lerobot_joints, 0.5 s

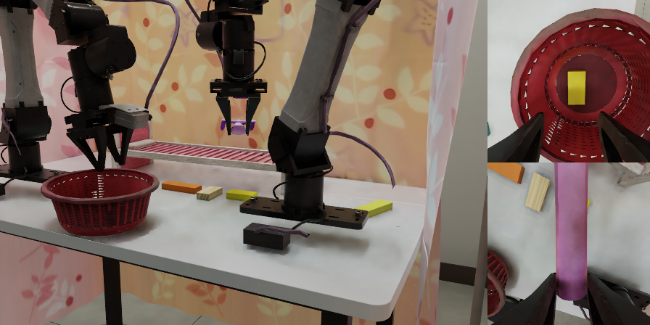R joints 62 67 55 -75 2 37, 88 -153 157, 5 2 -100, 43 -91 1, 27. L joints -105 86 56 -48 -3 -15, -66 22 107, 0 -22 -98, -100 0 0, 50. Camera -689 -517 269, 89 40 -20, 41 -91 1
{"right_j1.pos": 62.2, "right_j2.pos": 67.3, "right_j3.pos": 54.8, "right_j4.pos": -75.2, "right_j5.pos": 2.0, "right_j6.pos": 37.2, "right_grip.pos": 31, "left_j1.pos": -104.8, "left_j2.pos": 86.0, "left_j3.pos": 56.4, "left_j4.pos": -48.2, "left_j5.pos": -3.5, "left_j6.pos": -14.8, "left_grip.pos": 56}

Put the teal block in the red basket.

{"right_j1.pos": 45.6, "right_j2.pos": 76.6, "right_j3.pos": 58.6, "right_j4.pos": -67.0, "right_j5.pos": -1.4, "right_j6.pos": -5.4, "right_grip.pos": 0, "left_j1.pos": -93.2, "left_j2.pos": 77.4, "left_j3.pos": 54.3, "left_j4.pos": -54.9, "left_j5.pos": -0.8, "left_j6.pos": -2.5, "left_grip.pos": 84}
